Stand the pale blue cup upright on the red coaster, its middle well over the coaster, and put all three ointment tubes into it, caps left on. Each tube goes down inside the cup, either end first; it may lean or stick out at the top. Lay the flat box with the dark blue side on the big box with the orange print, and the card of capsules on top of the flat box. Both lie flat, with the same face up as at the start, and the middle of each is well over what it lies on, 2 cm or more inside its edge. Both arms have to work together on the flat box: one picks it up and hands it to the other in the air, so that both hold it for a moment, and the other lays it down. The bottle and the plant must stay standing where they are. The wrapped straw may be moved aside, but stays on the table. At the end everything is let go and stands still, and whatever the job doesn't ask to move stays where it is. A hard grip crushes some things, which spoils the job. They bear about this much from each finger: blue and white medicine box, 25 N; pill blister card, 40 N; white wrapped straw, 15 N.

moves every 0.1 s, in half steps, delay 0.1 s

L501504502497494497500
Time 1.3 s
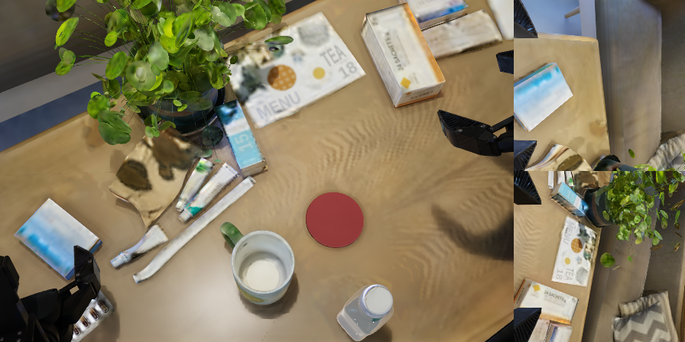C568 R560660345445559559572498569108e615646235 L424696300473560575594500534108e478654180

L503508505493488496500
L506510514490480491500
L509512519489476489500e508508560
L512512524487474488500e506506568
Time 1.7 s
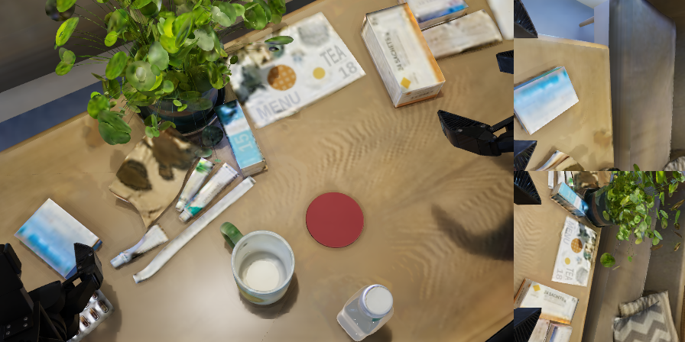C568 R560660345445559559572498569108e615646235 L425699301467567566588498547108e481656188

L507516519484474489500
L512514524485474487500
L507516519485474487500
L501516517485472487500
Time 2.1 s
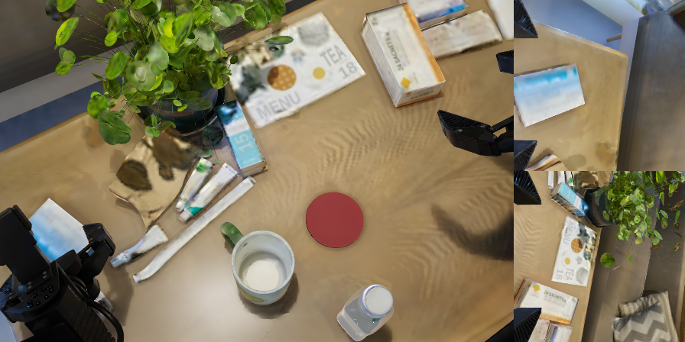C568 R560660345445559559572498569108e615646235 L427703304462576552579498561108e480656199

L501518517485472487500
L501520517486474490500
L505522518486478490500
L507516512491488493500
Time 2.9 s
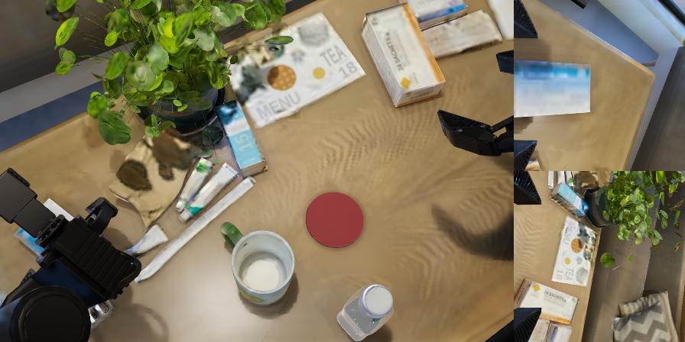C568 R560660345445559559572498569108e615646235 L428709307460586532561499579108e472654210

L502516501
L501516502498498499500
L500512500e469494491
L503504503e468496489
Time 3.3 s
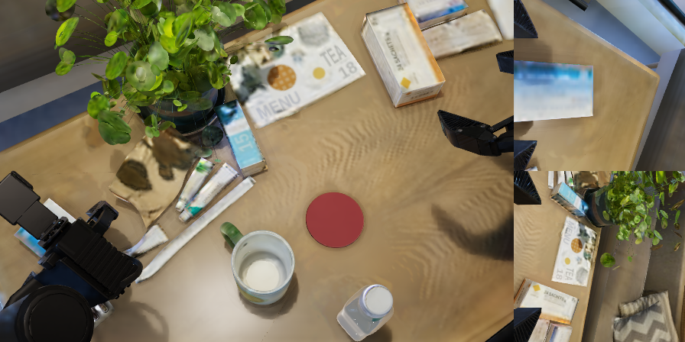C568 R560660345445559559572498569108e615646235 L428712308460587530561500580108e469654209

L497502497
hold
hold
hold
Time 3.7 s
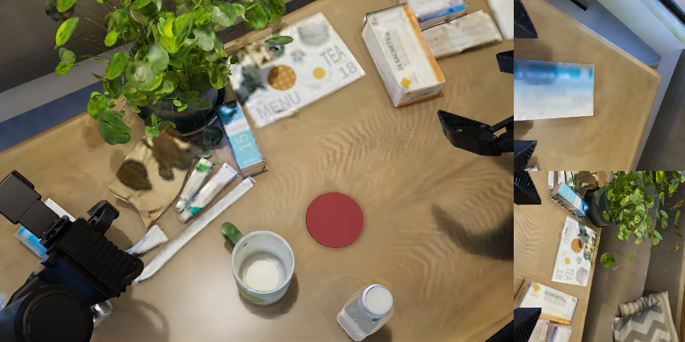C568 R560660345445559559572498569108e615646235 L428713307460587530561500579108e465653208

L496518505500500500494
L491534510502500501494
L492540506500500500494e471492500
L496534501498502499488e469492498
L496520499498502501488
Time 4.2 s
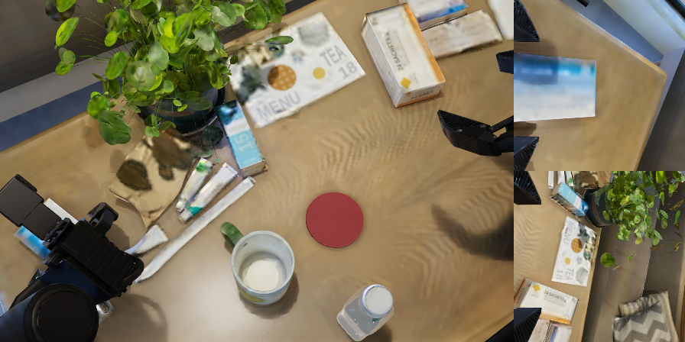C568 R560660345445559559572498569108e615646235 L427720309461587531561500579101e462652209

L499508502499500502491
L499502502500500500488
L503500503500500500488e486496498
L502500501500500500488e487496496
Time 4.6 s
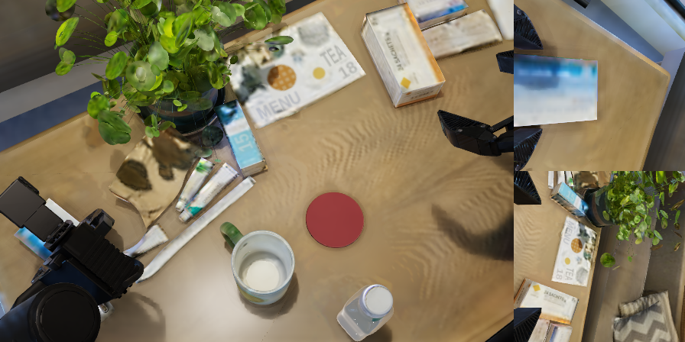C568 R560660345445559559572498569108e615646235 L427720309460587530561500579088e461652209

L498502499500502500488
L500502500500500500488
L499500498500498500488
L500500500500500500488
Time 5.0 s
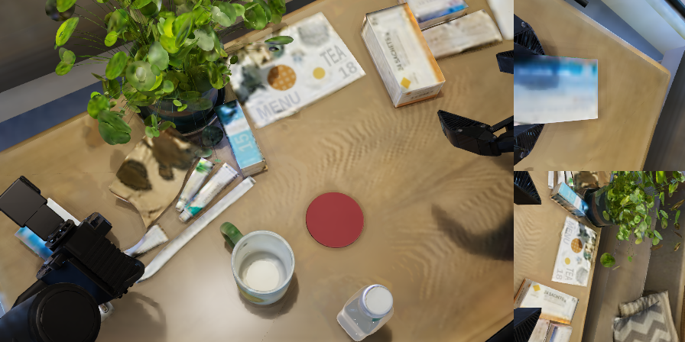C568 R560660345445559559572498569108e615646235 L427721309460586530561500579074e459652208

L502500501500500500488
L500500500500500500494
L500500500500500500494
L500474500500500500494
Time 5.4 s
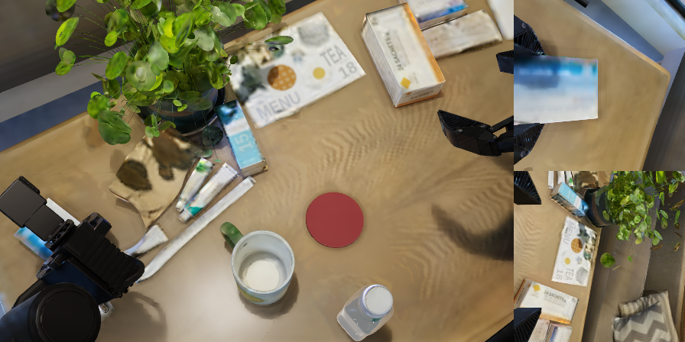C568 R560660345445559559572498569108e615646235 L427720309460586530561500579074e459651208

L500450500500500500504
L497434503
L493432502
L495456503e482494497
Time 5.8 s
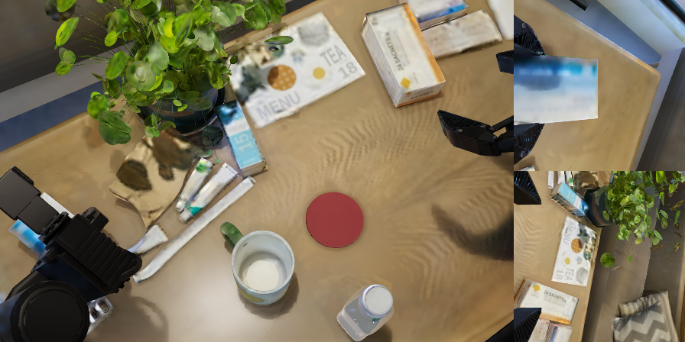C568 R560660345445559559572498569108e615646235 L427712308460587530561501579074e459651208

L495482505e484494498
hold
hold
hold
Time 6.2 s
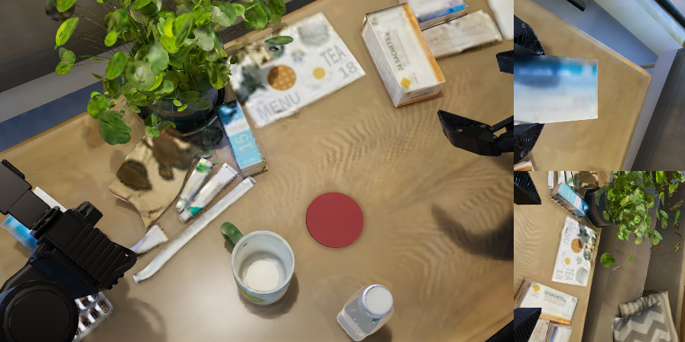C568 R560660345445559559572498569108e615646235 L427708309460587530561500579074e456651208

hold
L515492500500510500500
L529484500500518500500
R491502493501492498500 L546474498500528500500
R482502489499484498500 L555472495500534500500
R474506480499472496500e551474518 L560468494500538500500
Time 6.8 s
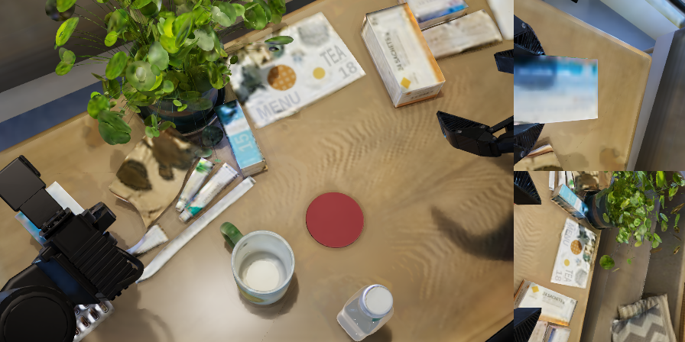C568 R558660344442560556568498573108e618645236 L435703309467587537574500567074e454650205

R467508476500466494500e561466525 L564468493500540500500
R472512475498464491500 L566468495502540501500
R468510474498462491500 L563468497501540502500
R466510474500462492500 L563468497499540502500
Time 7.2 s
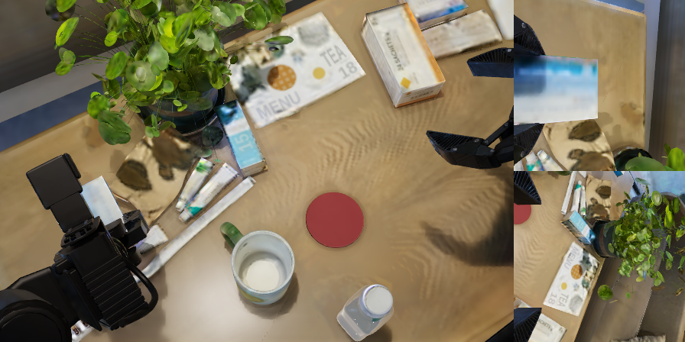C568 R551661340433562542550496587108e627640241 L447698307477587544588500547074e450649203

R464510473500462492500 L563466497500540500500
R464512471498462493500 L563468499502540501500
R464508473498462493500 L563470497501540502500e459474512
R465508476500462494500 L566472495501540502500e454470516
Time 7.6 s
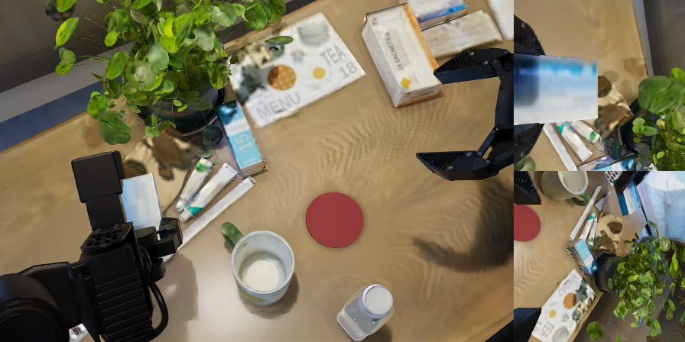C568 R544662334428565522524495597108e634634250 L460692307490587549598500520074e446646205

R463506475500462492500 L561472496501540502500
R463508475500462492500 L563472497500542500500
R461506475500462494500 L563474497500540500500e464466532
R463508475500462494500 L561474498501540502500e461462535
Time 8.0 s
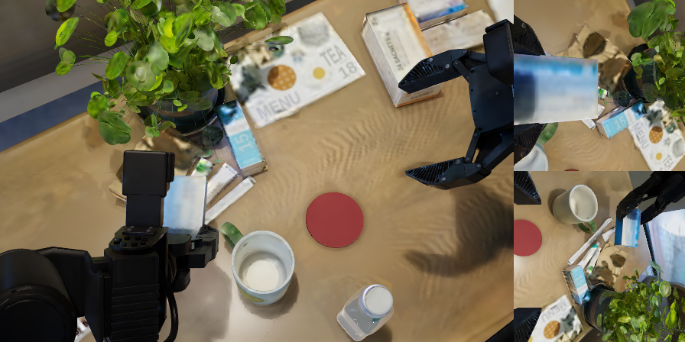C568 R536664328428569499494494600108e637628264 L475687305507587549599499488074e439640210

R463506475500462494500 L561476496501540502500
R463506475500462494500 L563476497501540502500
R465506478500462494500 L565476497502540501500e479464544
R465506478500462494500 L565478497502542501500e474456547
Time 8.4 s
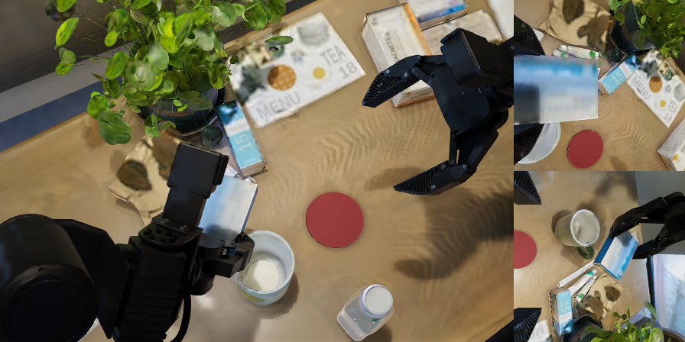C568 R528665322434572480467496594108e635624277 L489683304521586546592498460074e434634218

R463504477500462492500 L557480497501540504500
R462504479502462492500 L559480496501538502500
R460502480502462494500 L563480497502538501500e487454548
R459508476501464496500 L549486497501532502500e480448542
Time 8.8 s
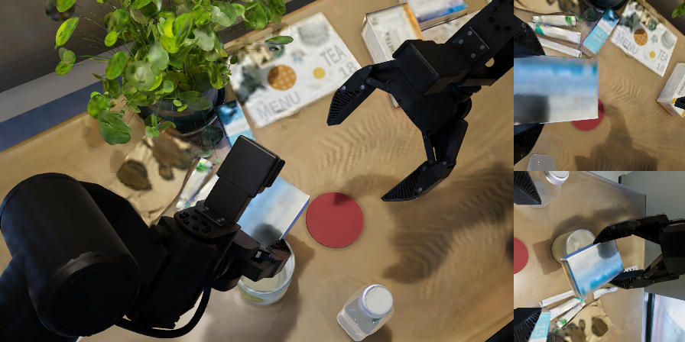C568 R523666317444575465445498584108e629623288 L500680303531586539580499439074e432628225

R458514474501468496500 L535490499503526503500
R462524473499480498500 L516494500501514502500
R469526479500490500500 L508496500e486470513
R476526481500492500500 Le483468510
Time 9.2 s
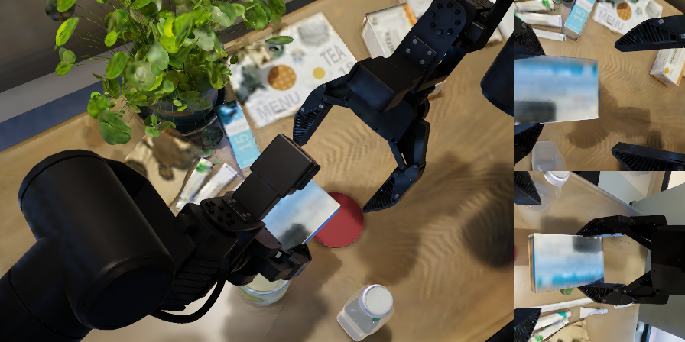C568 R515670312453576456431500572108e620626294 L506678303536586535570500428074e429621231

R483518485 L494502500
R489516489
R490514491
R492514492 L501496502e486472504
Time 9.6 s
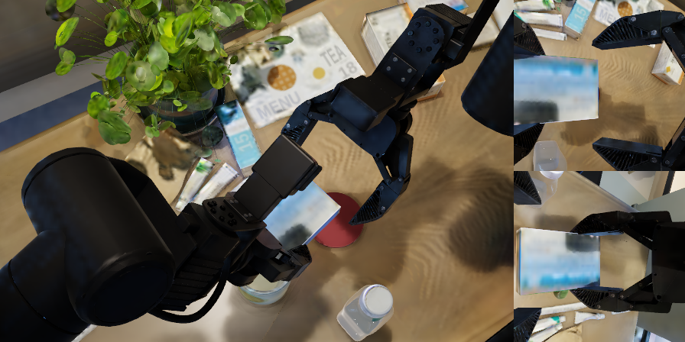C568 R512674310454577455429500571108e618628294 L505678303535587535570500428074e428618232

R492514492 L501496502e484468506
R494512492 L492502500
R494512492e497498503
R494512492e497498503
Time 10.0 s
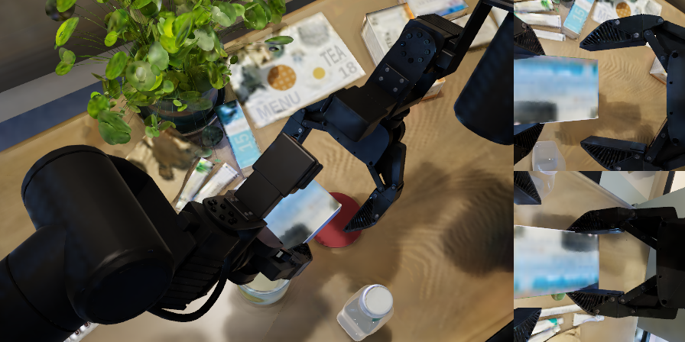C568 R511676308454576454429500571108e617629294 L506678303535587535570501428074e426615233

R497510495
R498504499 Le491480504
Le493482504
hold
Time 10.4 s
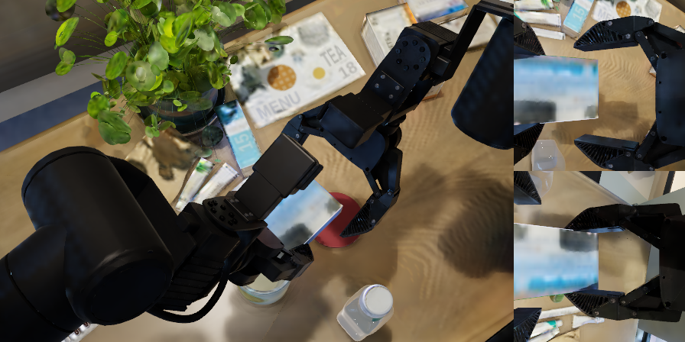C568 R510677307454576454429500570108e617629294 L506678303536587535570500428074e426613233

hold
hold
R498498501500500500494
R498496501500500500494
R499498502501500498488
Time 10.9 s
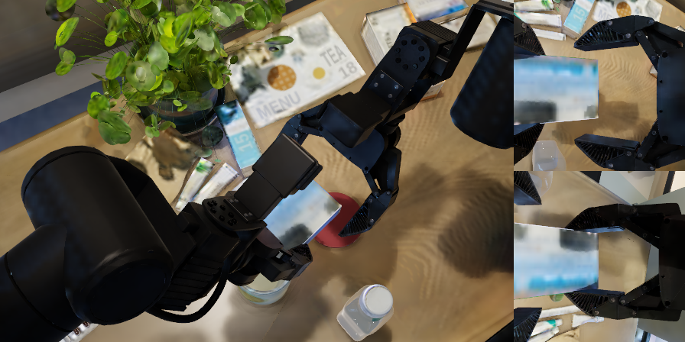C568 R510677308454576454429500570105e616629294 L506678303536587535570500428074e425612233

R500500500501500498488
R499500498500500500488
R499498498498500499488
R501498498498500499488
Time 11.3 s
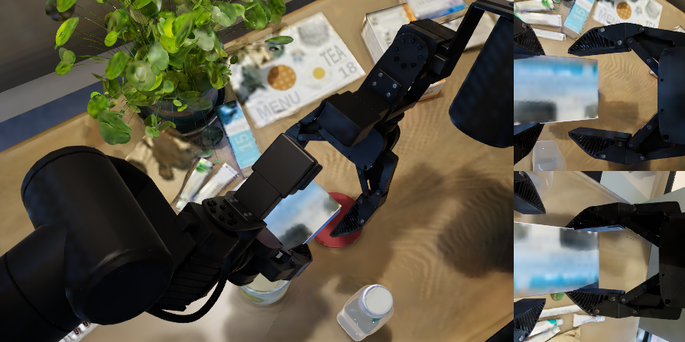C568 R510677308455577455429500571092e616629295 L506678303536587535570500428074e425612233

R500500500500500500488
R500500500500500500488
R500500500500500500488
R502500501500500500488
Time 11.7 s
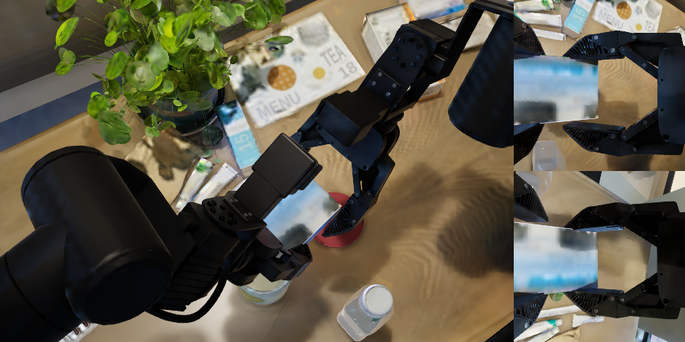C568 R510677308455577454429500571078e616629295 L505678303535587535570500428074e425612233

R502500501500500500488
R500500500500500500488
R500500500500500500494
R500500500500500500494
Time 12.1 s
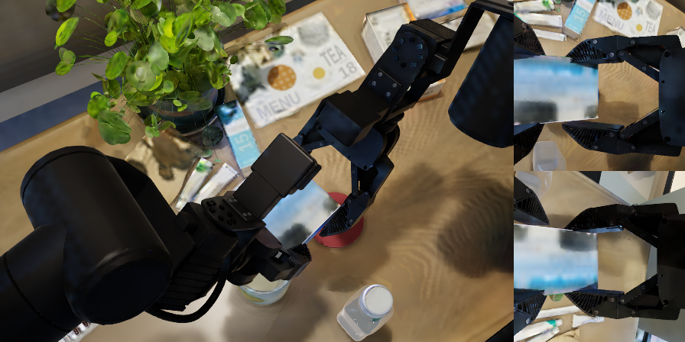C568 R510677308455577454429500571074e616629295 L505678303535587535570500428074e425612233

R500500500500500500494
R500500500500500500504
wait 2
L502500501500500500527
L502500501500500500527
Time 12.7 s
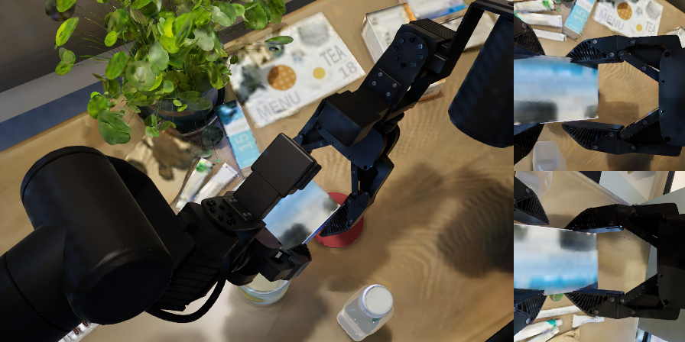C568 R510677308455577454429500571074e616629295 L505678303535587535570500428075e425612233

L500500500500500500522
L498500501500500500510
hold
hold
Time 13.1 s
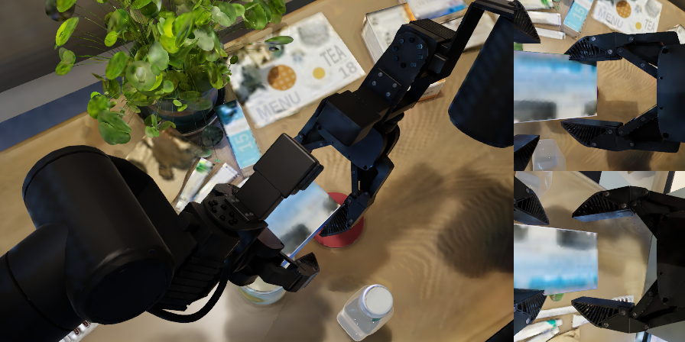C568 R510677308455577454429500571074e616629295 L506678303536587535569500428101e425612233

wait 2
L491478493
L483456485
R507504512500508500500 L479442486502500501507
R514506525500516500500 L479442486502500501507
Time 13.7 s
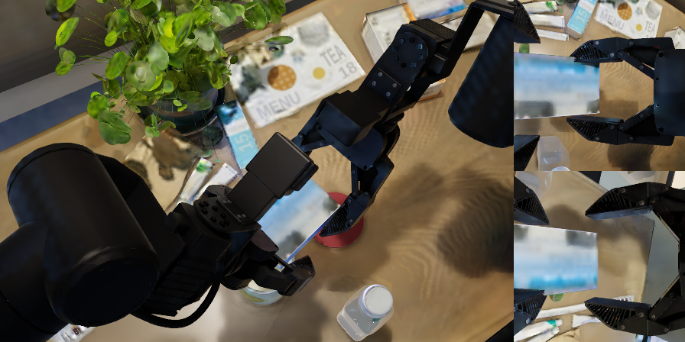C568 R510677308454577455430500572074e617629294 L503671300536587534570500428101e423609232

R525510538500528500500 L488464492502500501506
R531512546500536500500 L494484500e488474497
R538516550498538499500 Le490476499
R535514551498538499500
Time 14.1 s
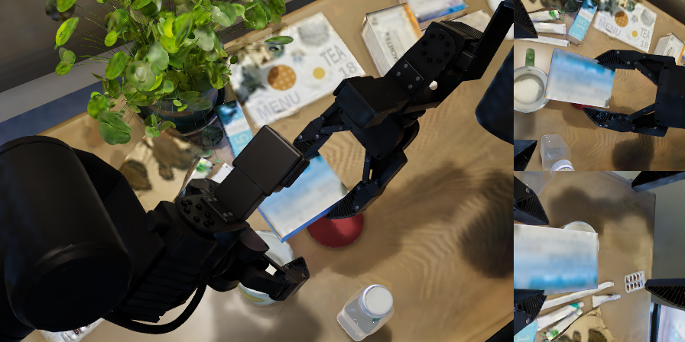C568 R515679318445576467449500586074e623628290 L501666300535586536570501429108e421605231

R537514552500538500500 L502502494
R535514551500538500500 L504502495
R538516550498540499500
R534514549498540499500
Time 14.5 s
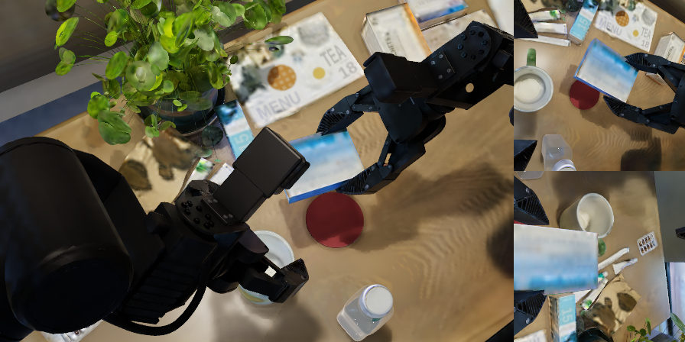C568 R521682328438577482471500596074e627628285 L502667299535587535570501428108e420604231

R534514549498538499500 Le494484500
R532512550500538500500 Le494482500
R533512553500538500500
R532512550499538502500
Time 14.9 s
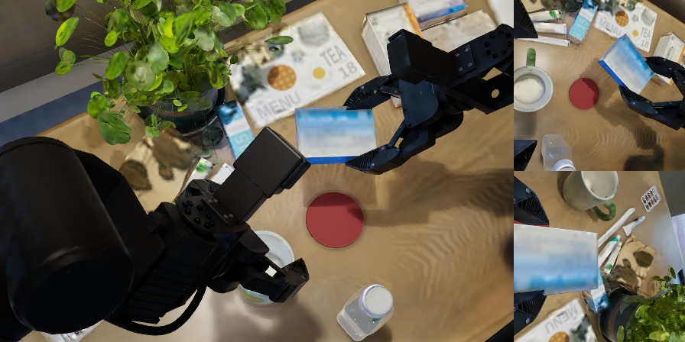C568 R529685340436577501502500600074e628632278 L502667299535587535570501428108e420602231

R534512551499540502500
R532514548498540501500
R532512550499538502500
R531512552499538502500
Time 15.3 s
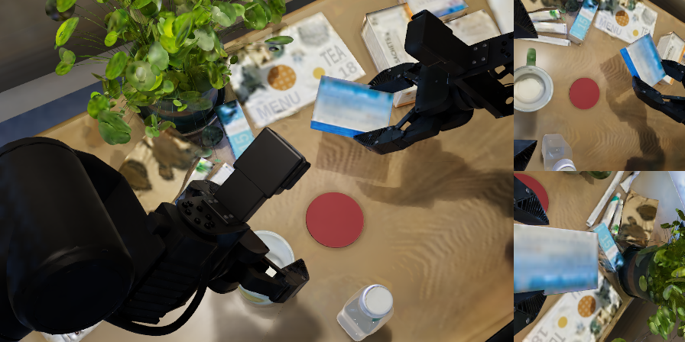C568 R535688349438577517526500596074e626636273 L502667299535587535570501428108e420602231

R535514553498540499500
R532512555499540502500
R530508556501538502500
R532512555499540502500
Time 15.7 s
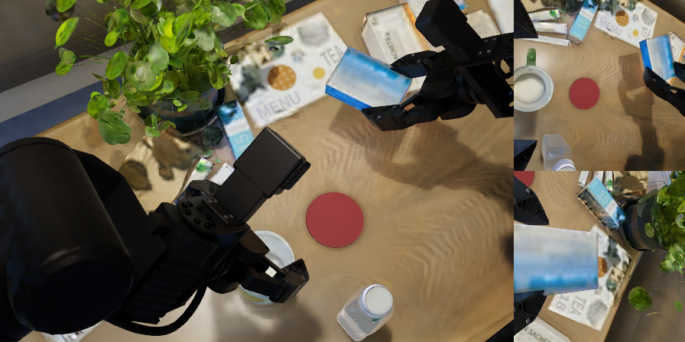C568 R543691362447577535555500584074e617643270 L502667299535587535570501428108e420602231

R532510555499540502500
R531510554499540502500
R530512556499538502500 Le496490499
R528512556499538502500 Le496490499
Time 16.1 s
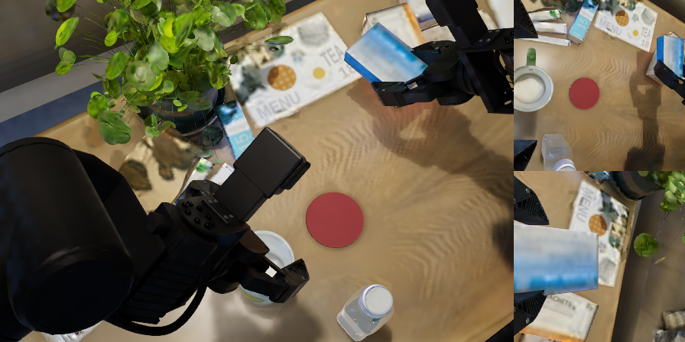C568 R550693371457577547574499568074e608648269 L502667299535587535570500428108e419602231

R531510554499540502500
R529510554499540504500
R527510553499538504500
R524510546499532502500
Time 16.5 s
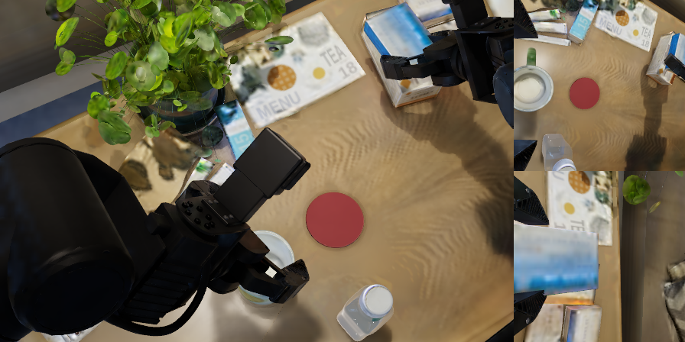C568 R557696382472577558590500544074e595651270 L502667299535587535570501428108e419601231

R513506528499520502500
R504516516499510502500
R502524509e506500502
R501528504500504500500e513500499
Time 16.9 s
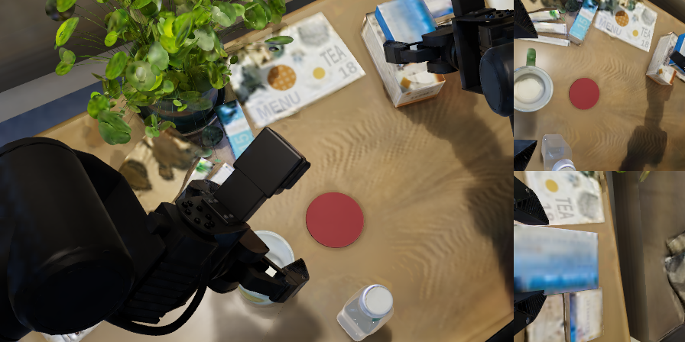C568 R559699388478577561595501533074e587652272 L502667299535587535570501428108e419601231

R507524504
R502522501500502500500
R500512500
R499512498
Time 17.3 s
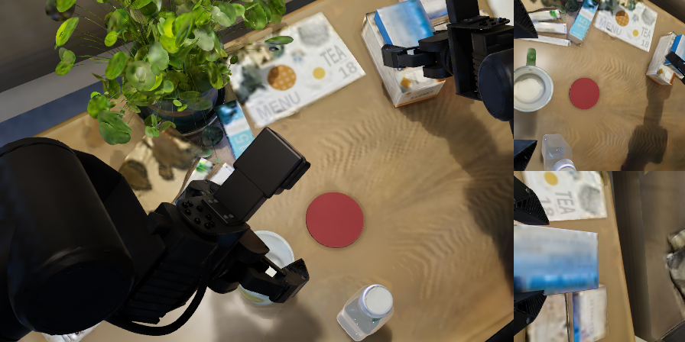C568 R560703389480576561595500531074e589652272 L502667299535587535570501428108e419601231

R500512500e518496503
R501516498e522496504
R506516500
R501514498
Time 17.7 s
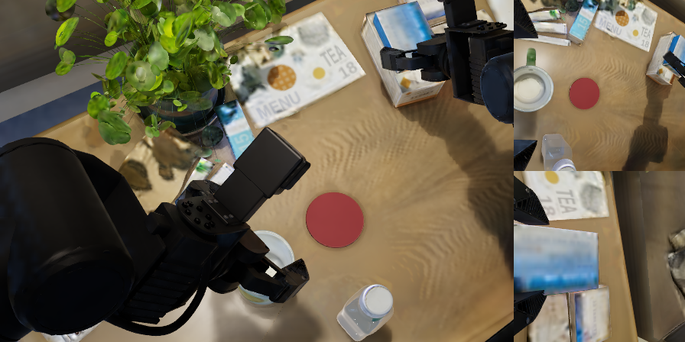C568 R560705389480576562595500531074e591651272 L502667299535587535570501428108e419601231

R499508498498500499522
R499502498498500499522
R498502499500500500518
R498500501500500500507
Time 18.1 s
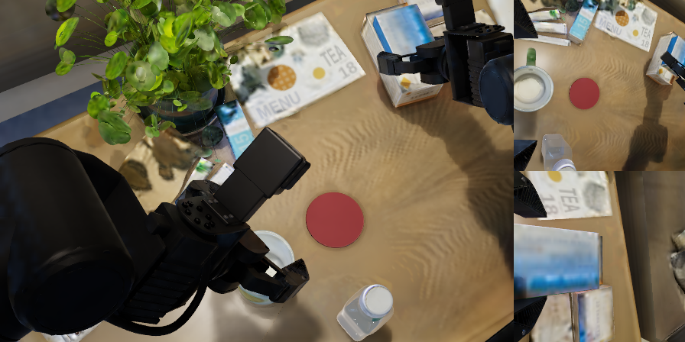C568 R560706388480577561595500531091e591651272 L502667299535587535570501428108e419601231

R500502500
Re508498502
hold
hold
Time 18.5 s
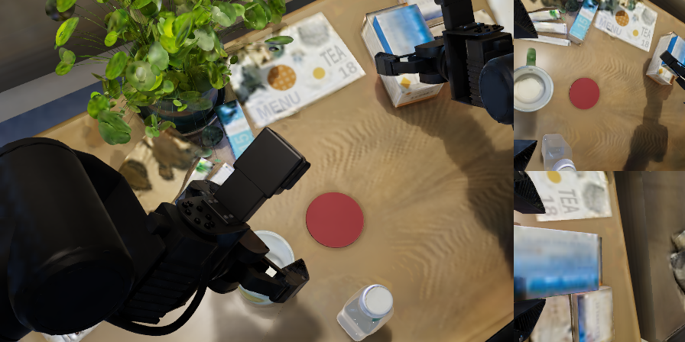C568 R560706388480577561595500531095e591651273 L502667299535587535570501428108e419601231

hold
hold
hold
hold
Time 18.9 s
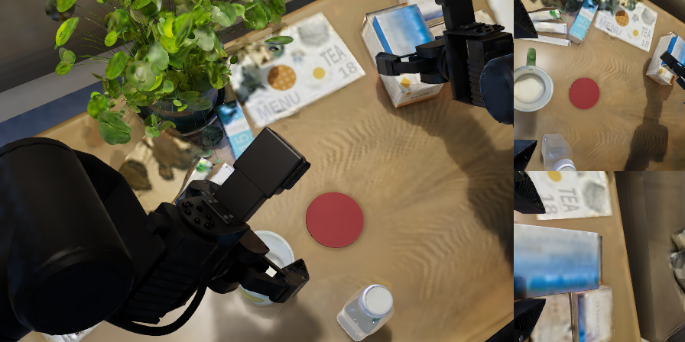C568 R560706388480577561595500531095e592651273 L502667299535587535570501428108e419601231

hold
hold
R501474496500500500506 L499510498502492499500
R502448492500500500506 L497520495505486497500
R503428488504498501513 L499530489504482495500
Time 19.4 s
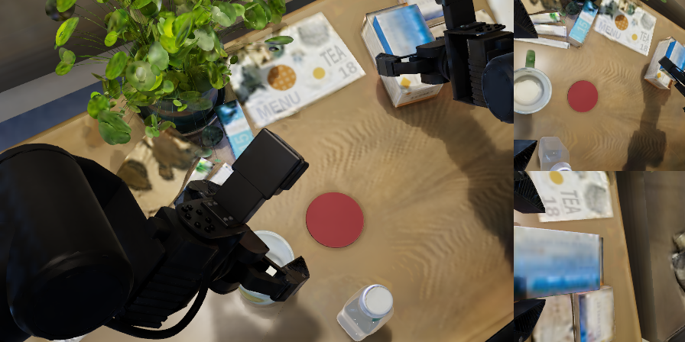C568 R560702387480577560595500531098e592651272 L501668299534585539573502432108e419603229

R505424483505496504510 L499532489504480495500
R506426477505496504507 L498534485503480497500
R508454486e526496497 L501522488501488498500
R505458476506494502500e539496486 L501522488501488496500
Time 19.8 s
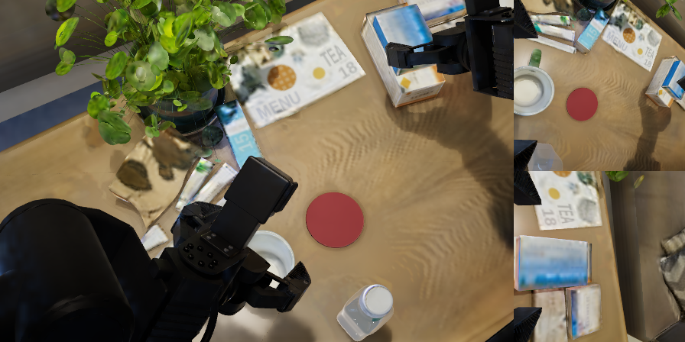C568 R560691384478575562594501533108e595651271 L500673298531584545581502441108e418608224

R513452462508490500500 L497524495505482495500
R512442456510488503500 L497536487505478497500
R509462467506492502500 L501526488502486499500
R511462468508492502500 L504526487501488496500
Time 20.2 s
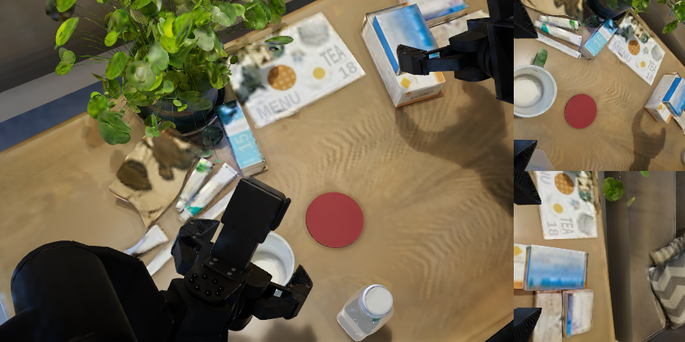C568 R562680376472571564592501540108e604650265 L500678296526581552588502452108e418613218

R505452458509488505500 L496526493505482495500
R512446456510488503500e556486462 L497532487505480495500
R511464470506492502500e544486477 L501524488502486499500
R514470479506494500500 L501526488501486498500
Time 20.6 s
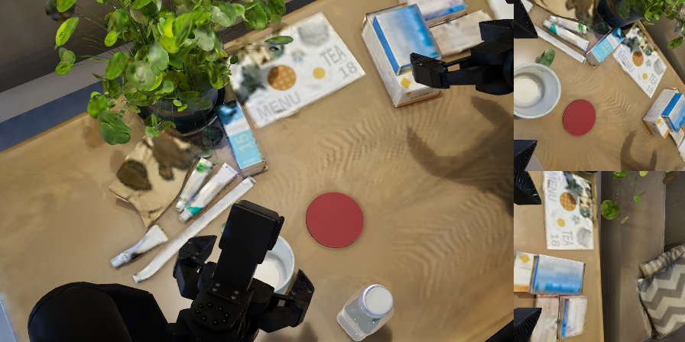C568 R562672369465567565589502546108e610649260 L499682296522579558593502463108e419618213

R505470476506494502500 L500528492503486497500
R505470476506494502500 L501532488503486497500
R505478483 L501524490501490498500e511526476
R504490493e522488494 L502522492
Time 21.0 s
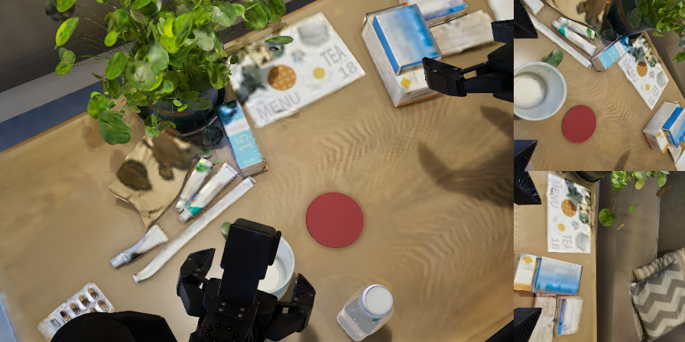C568 R563667365462565566587501550108e615647256 L499687294517577561596501472108e421622209

R501496498e523488498 L499516502502496499500
R508500502 L499514504
R504500501 L501516498
L499516498
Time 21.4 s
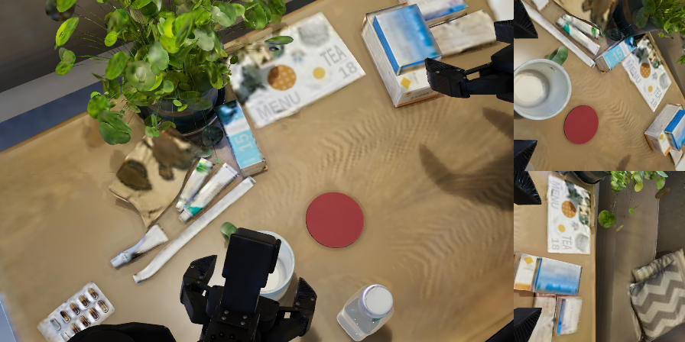C568 R563666364461565566586500550108e618646256 L499690294517576562596500474108e422625207

L498516499
Re517490499 L498516499
Re521488500 L500512500
R506502502 L501506498
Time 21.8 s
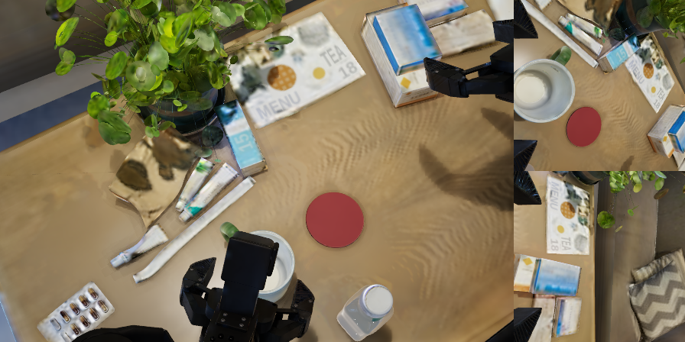C568 R563666364461564566586501550108e619645256 L499693294517576562597500474108e423625206

hold
hold
hold
hold
